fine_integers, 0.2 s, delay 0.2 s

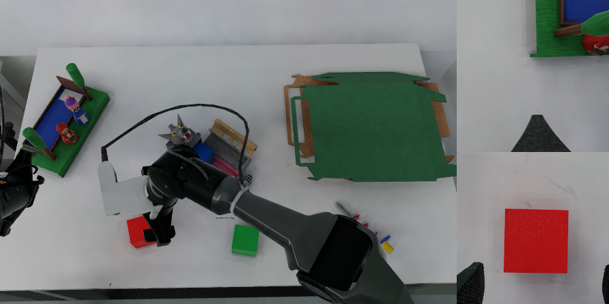R 215 160 94, -8 36 -93, 96 28 2, 75. L 253 361 160, 46 10 -88, 85 -33 41, 0. Camera 4 -3 850, 42 1 -91, 0 -100 -1
21514,15979,9368,-16914,-22705,-3515,7496,25315,36112,16036,23202,16918,6509,0

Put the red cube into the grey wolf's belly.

21041,16174,8954,-16926,-22539,-3250,7602,25325,36124,16060,23209,16907,6500,0
